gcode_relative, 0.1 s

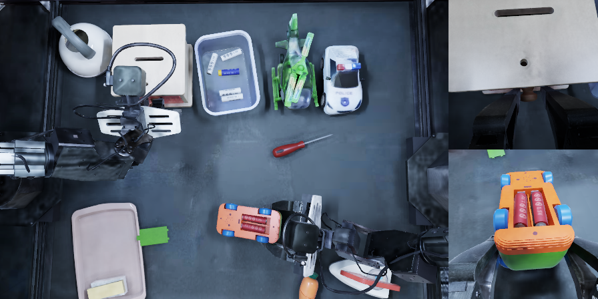R -92 -71 46, 13 82 -55, 99 -16 0, 60. L 159 164 77, 63 -2 -78, 0 -100 2, 24. Camera -11 -10 749, 11 4 -99, 1 -100 -4

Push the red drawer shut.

T1 G91 G1 X0.0 Y0.0 Z0.0 A0.0 B0.0 C0.0 S18.8
T2 G91 G1 X0.0 Y0.0 Z0.0 A0.0 B0.0 C0.0 S23.9
